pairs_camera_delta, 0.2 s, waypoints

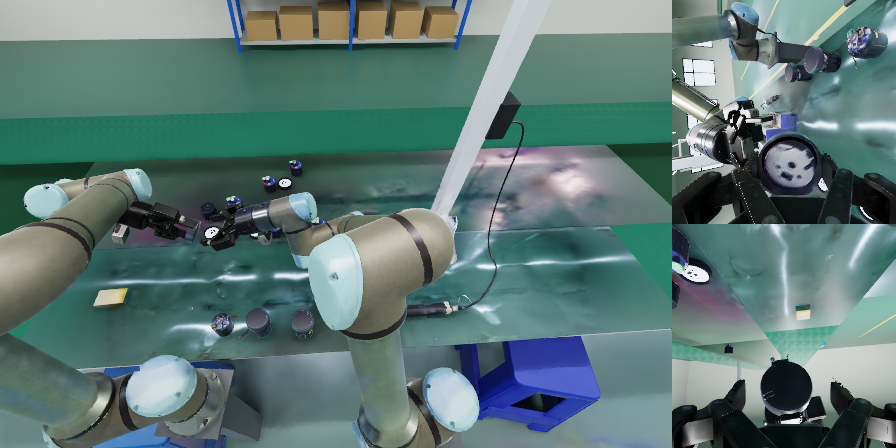R -365 20 835, -94 21 26, -3 73 -69, 87. L -409 19 838, 90 32 29, -42 50 76, 67. Camera 926, 1 -63 -77

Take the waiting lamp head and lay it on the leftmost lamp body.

R: position x=+0 y=+3 z=+2 rotation rx=-0.6 ry=+0.1 rz=+0.2 grip=+1 | L: position x=+0 y=+0 z=+0 grip=-19
